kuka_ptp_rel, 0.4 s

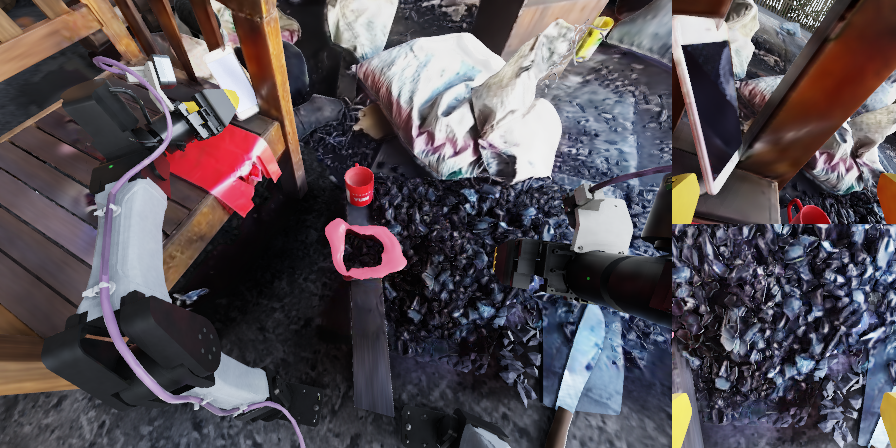R joints -13 76 97 -83 -6 -11, 269 -234 319, 47 -1 -88, -2 -100 0, 93. L joints 32 103 99 -7 58 -19, 488 326 399, 89 -44 -10, -34 -81 48, 89. Camera 102 21 700, 45 14 -88, 16 -98 -7

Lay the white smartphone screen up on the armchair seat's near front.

L: PTP_REL {A1 2.39, A2 4.72, A3 4.22, A4 2.42, A5 1.83, A6 -2.48}
L: GRIP(89.8)
